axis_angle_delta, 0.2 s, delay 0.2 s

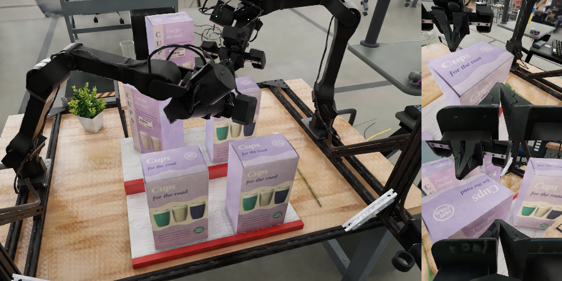R 17 -104 261, -64 55 -54, 66 75 -1, 0. L -124 -81 264, 55 -74 -39, -77 -63 10, 0. Camera -753 153 671, 76 -22 -62, -27 -96 1

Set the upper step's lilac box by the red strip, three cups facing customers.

right position: 0.3 1.1 0.4; rotation: -0.31 -0.03 -0.95 4.5
left position: 0.2 2.0 0.8; rotation: 0.49 -0.07 -0.87 5.7
